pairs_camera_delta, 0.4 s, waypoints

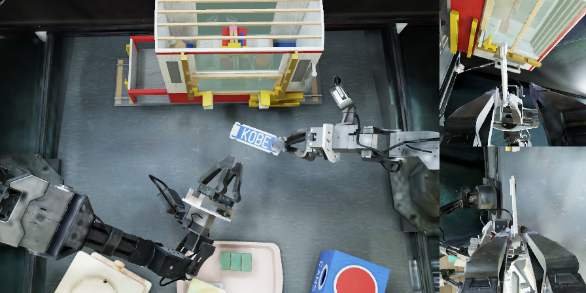R 113 -1 830, -90 -4 44, 42 19 88, 9. L 29 35 839, 41 -90 13, -41 -30 -86, 38. Camera 976, 0 -26 -96

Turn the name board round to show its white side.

R: position x=-23 y=+0 z=-13 rotation rx=-5.0 ry=-0.2 rz=+1.9 grip=-9 | L: position x=-1 y=-1 z=-2 rotation rx=+0.6 ry=-0.1 rz=+0.1 grip=+1
